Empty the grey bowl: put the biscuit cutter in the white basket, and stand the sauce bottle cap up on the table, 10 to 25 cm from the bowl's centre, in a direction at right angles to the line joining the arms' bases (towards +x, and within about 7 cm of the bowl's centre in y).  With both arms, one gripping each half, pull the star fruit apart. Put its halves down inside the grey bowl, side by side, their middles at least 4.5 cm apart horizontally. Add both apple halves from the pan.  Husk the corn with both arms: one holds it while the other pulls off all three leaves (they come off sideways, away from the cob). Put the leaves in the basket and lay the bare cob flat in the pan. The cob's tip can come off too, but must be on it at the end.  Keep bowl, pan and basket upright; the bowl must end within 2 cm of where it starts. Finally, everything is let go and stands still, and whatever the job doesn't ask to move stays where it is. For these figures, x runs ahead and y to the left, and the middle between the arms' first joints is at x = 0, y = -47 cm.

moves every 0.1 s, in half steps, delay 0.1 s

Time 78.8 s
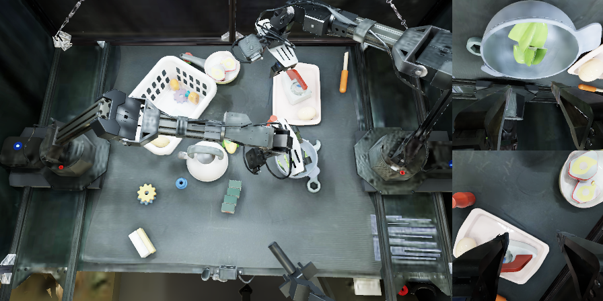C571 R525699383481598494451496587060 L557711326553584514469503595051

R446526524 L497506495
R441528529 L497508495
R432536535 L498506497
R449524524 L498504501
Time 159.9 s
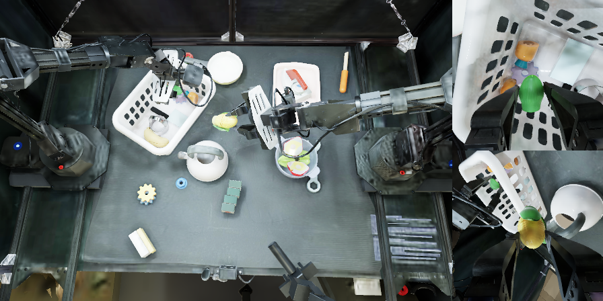C571 R503687337430567526534563430030 L459717371520598508485512402030

L495532496
L495530496
L497530495
L495530496
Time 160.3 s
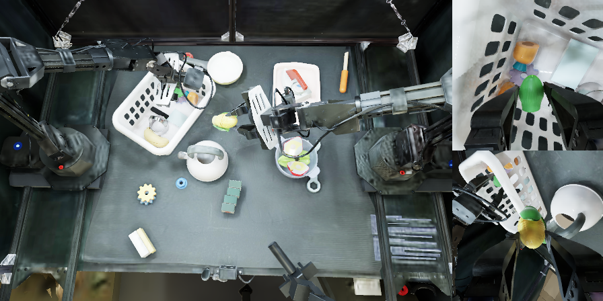C571 R503687337430567526534563430030 L459720371520598509485512402030

L495526496
L494520494
L494514494
L495512496
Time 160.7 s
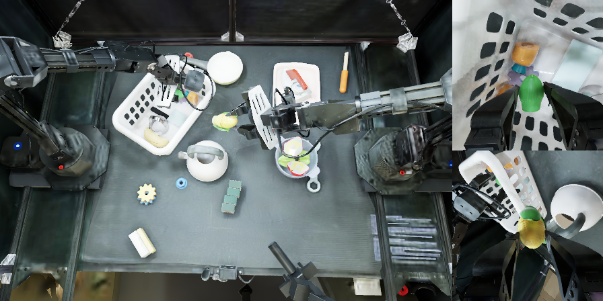C571 R503687337430567526534563430030 L459722372520598509485512402030

L495514496
L495512496
L497508495
L498506497498502501514
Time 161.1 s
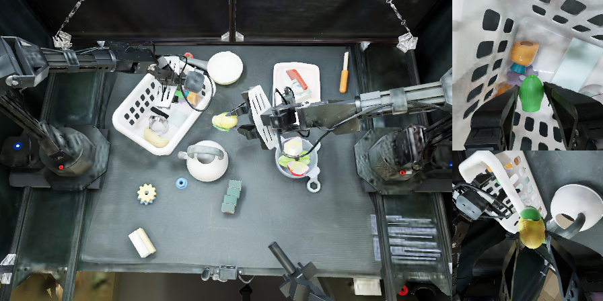C571 R503687337430567526534563430030 L459723371519598508485511402030

L499504498500500500512
L499502498500500500510
hold
hold
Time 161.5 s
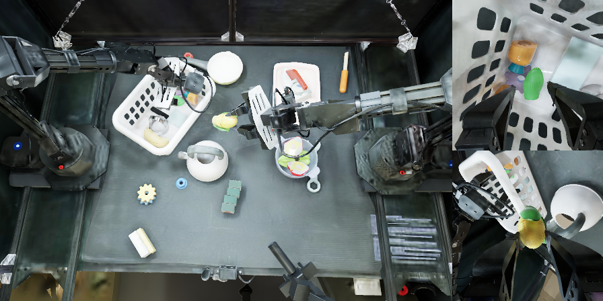C571 R503687337430567526534563430030 L458724371519598508484511402041

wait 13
R499498498527472490490 L500474500
R499498498556444480490 L501444502
R500500500570430473490 L506418501500500496500
R499500503572430472490 L511404503500502493500
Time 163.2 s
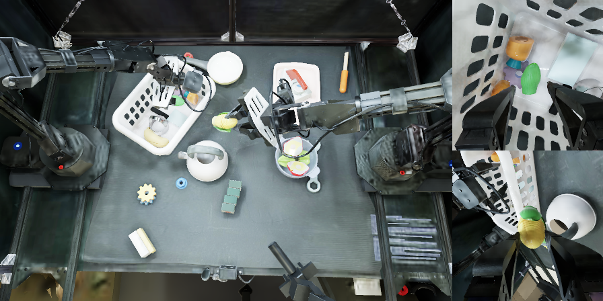C571 R503687337430567525554572456030 L457720370517598507484510402041

R499498503546456483490 L509428504500502493500
R499496506548454482490 L518434496495504480500
R499498506561442477490 L525432487490506469500
R496494505570430473490 L538426474485508460500
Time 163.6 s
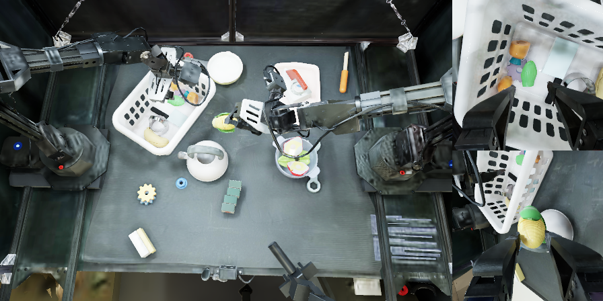C571 R502687337432569523572569507030 L459709368523597503481508402041

R496492505573430474490 L545432463484508458500
R494494506544458484490 L534456472489504471500
R494494506544458484490 L534462467489502471500
R493494504556444480490 L542460458487506468500
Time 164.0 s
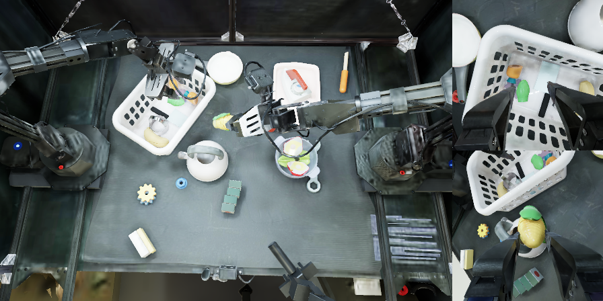C571 R502686337433571523569548554030 L465701363540591495478504403041

R495494503543458485490 L535466465489506474500
R494494501544456484490 L536464464488504472500
R493494504557444479490 L542458453486508466500
R493494504544458484490 L535466462490506473500
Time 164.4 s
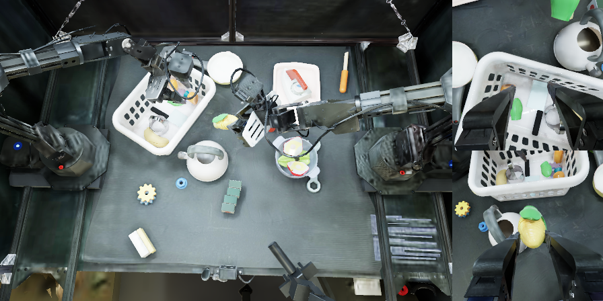C571 R502686337435572524547513587030 L472696356555582485474500403041

R493496500544456484490 L537464461488504472500
R493496500554448481490 L542460453487506468500
R493494497543456485490 L534464463489504474500
R493496497537462487490 L533468466490504476500
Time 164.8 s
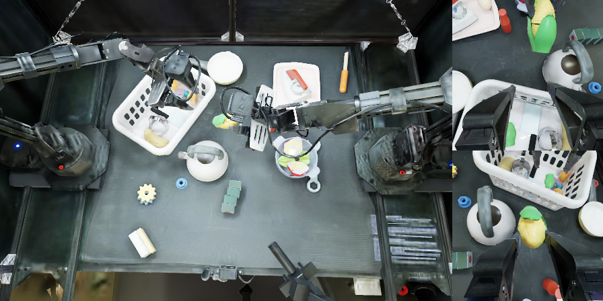C571 R502686337436572526520482596030 L478691349566572478470498405041

R493494497534464486490 L531472467491504477500
R492496495532466487490 L532474468492504479500
R491494496525472491490 L526478474491502482500
R492496495517482494490 L519484481494502487500
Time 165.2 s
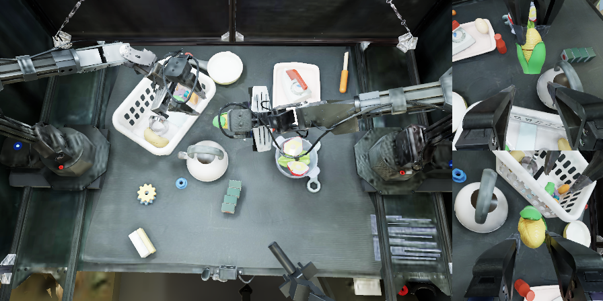C571 R502686336436572528492459591030 L483687343574562473467497406041

R493496497517480494490 L516494488495500491500
R492496495520478495490 L517500490497502495500
R493496497522478494490 L518504491497502495500
R493496497522478494490 L518506491
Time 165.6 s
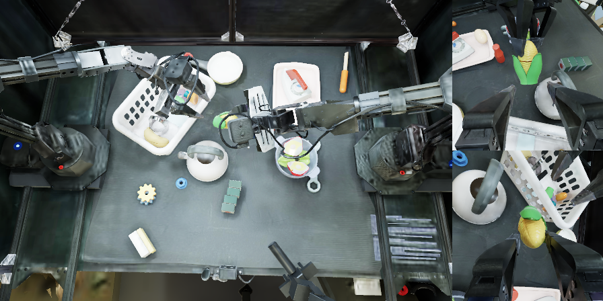C571 R502686336437572529475446580030 L487686340577557470466497406041

R494496494521476492490 L518506491
R495498496519478493490 L517504494498500497500
R495498496510488496490 L514502496
R495498496530468488490 L509500499
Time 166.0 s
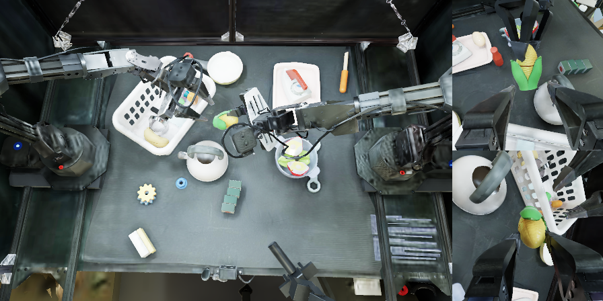C571 R502686336436571529460437567030 L489687339578555470466497406041

R495498496555444478490 L504498500
R495498496569430474490 L504498500
R495498496570430473490 L504500500
R497498495570430473490 L504498502
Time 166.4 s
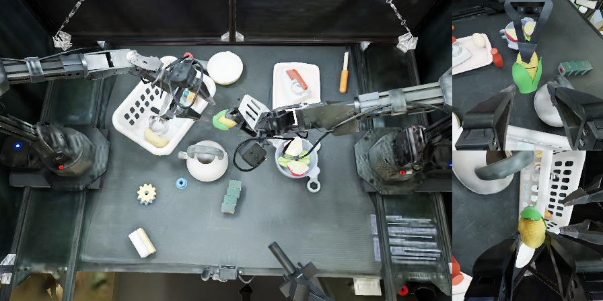C571 R502687335436570531436429530030 L489687339578555469466496406041

R499502494569428471490 L503496501
R500504496543456483490 L503496501
R501506497515484493490
R503506498
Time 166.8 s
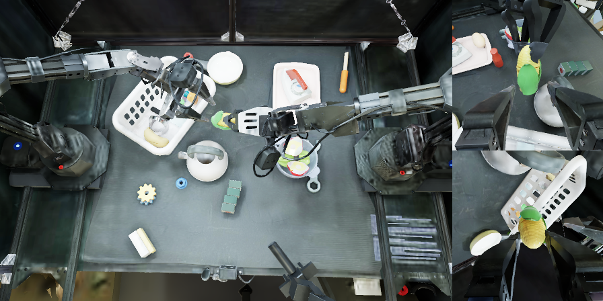C571 R502686335434568532425441470030 L490687338578555469466496406041

R501506494
R501506497
R501504497
R501504497
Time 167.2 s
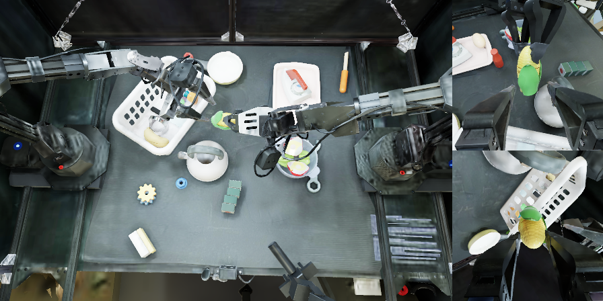C571 R502687335434568532425441469030 L490687339578555469466496406041

R502504499
R502504499
hold
hold
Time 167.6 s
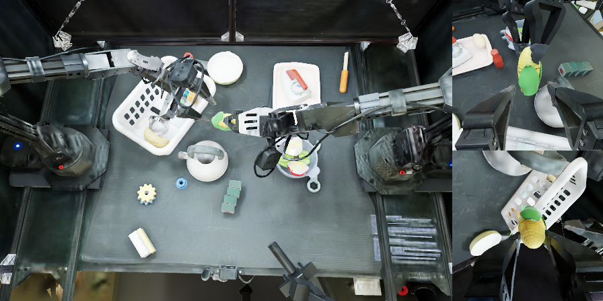C571 R502687335434568531425441470030 L490687339578555469466497406041

hold
L511508498505502497500
L519514493507502496500
L522516494507502496500
L519514493
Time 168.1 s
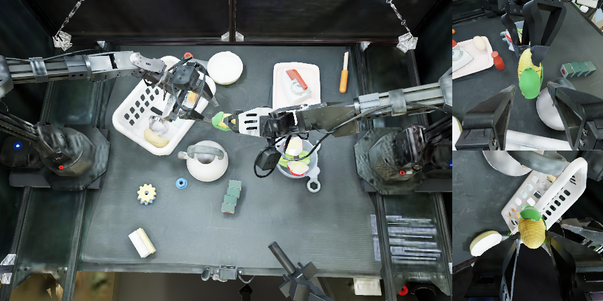C571 R502687335434568531425441470030 L491687338579554470465499407041

L515512498
L514510496502500499500
L511508498
L510508496
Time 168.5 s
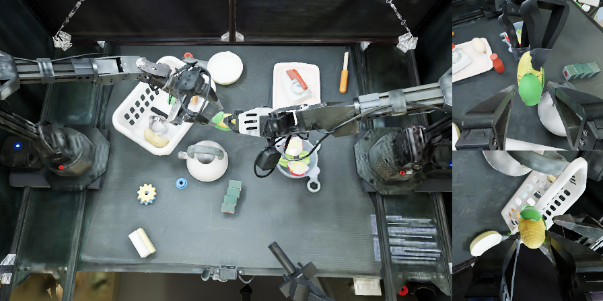C571 R502687335434568531425441470030 L494690337579554470464501407041

L512508497
L511508498
L506504499
hold
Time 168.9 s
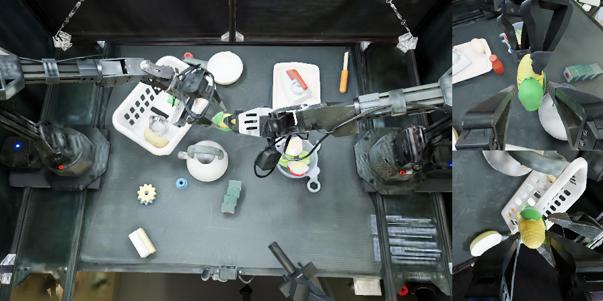C571 R502687335434568531425441470030 L496691336579554470464501407041

hold
hold
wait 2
L501500502502500499460
L500500500500500500460
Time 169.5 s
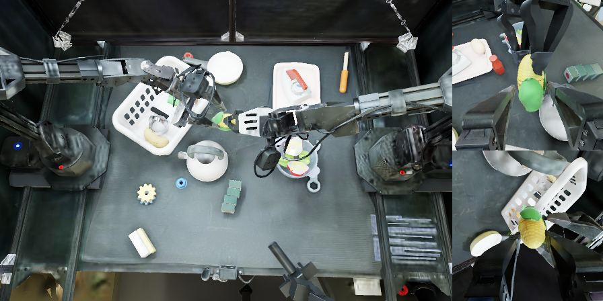C571 R502687335434568531425441470030 L497691336579554470464502407035

L500502500500500500470
L501500502500500500470
L500500500500500500470
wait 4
L500500500500500500514
L500500500500500500513
L498502501500500500512
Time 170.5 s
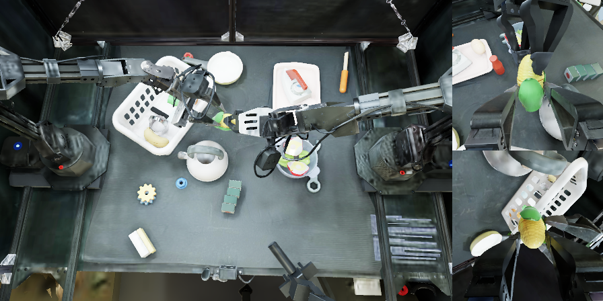C571 R502687335434568531425441470030 L497691336579554470464502407035

hold
hold
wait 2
L501502497
L503504498
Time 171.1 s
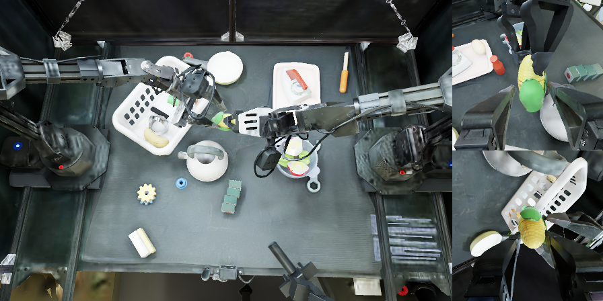C571 R502687335434568531425441470030 L497691336579554471464502407042

L502508496
L503506501
L502504499
L502504499
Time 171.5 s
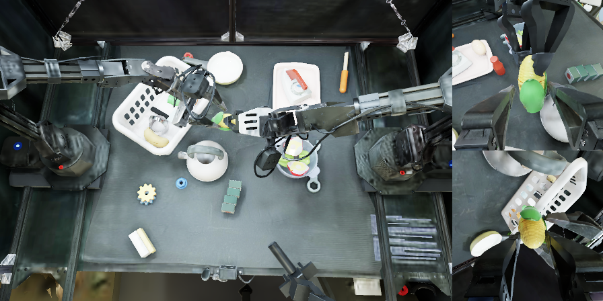C571 R502687335434568531425441470030 L497692337579553471464502407042

L502502499501500502460
L500502500501500502460
L502500499500500500470
L501502497498500501470
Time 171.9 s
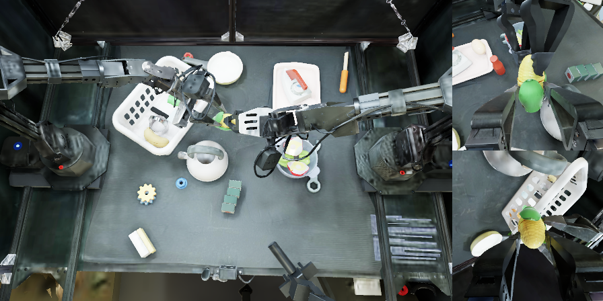C571 R502687335434568531425441470030 L497692336579554471464503407030

L500502500498500501470
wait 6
L500500500500500500514
L500500500500500500513
L500500500500500500512
hold
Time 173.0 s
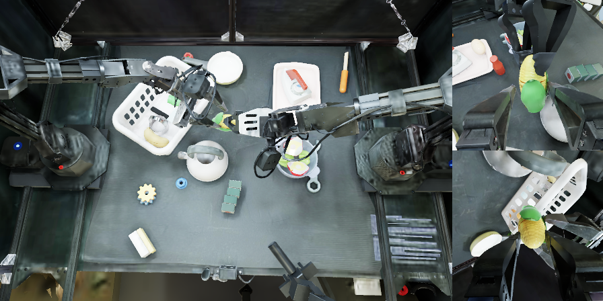C571 R502687335434568531425441470030 L497692337579554471464502407041

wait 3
L501504497
L503504498
L503506498
L502504496
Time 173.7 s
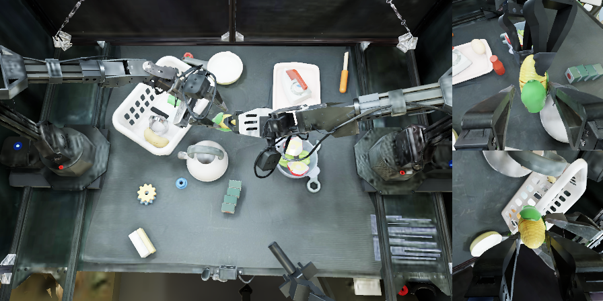C571 R502687335434568531425441470030 L498692337579554471464502407042

L501504494
L501502494
L501502497502500499460
L501504497500502500460
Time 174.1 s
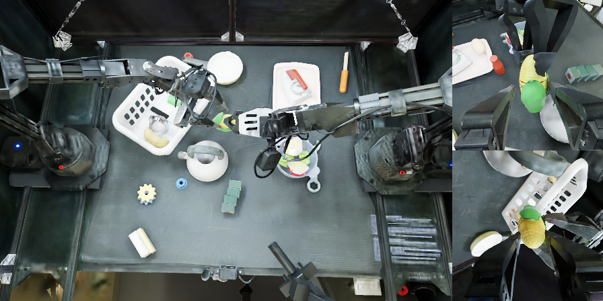C571 R502687335434569531425441470030 L498692336579554471464502407036

L502502499500500500469
L500502500500500500469
L500502500500500500469
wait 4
L500502500500500500514
L500502500502500499512
L501502497500500500511
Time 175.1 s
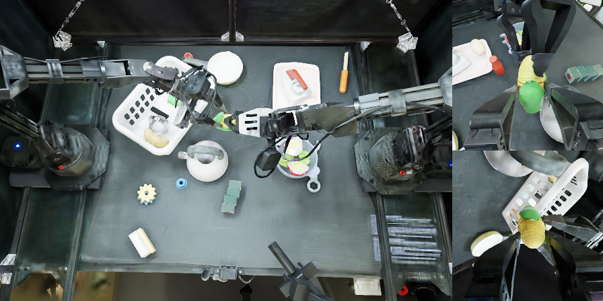C571 R502687335434569531425441470030 L498692336579553471464502407036

hold
L498502497
L498502497
hold
L494498499
L492494498
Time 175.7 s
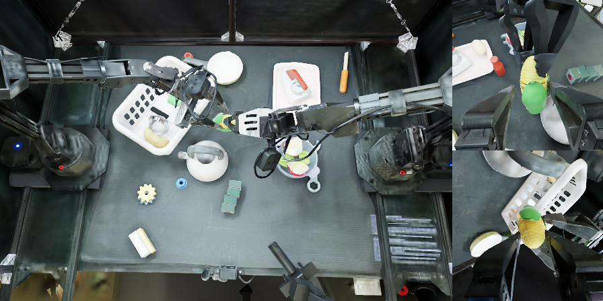C571 R502687335434568531425441470030 L498692337579553471464502407042

L493496500
L494494501
L497494502
L497494502
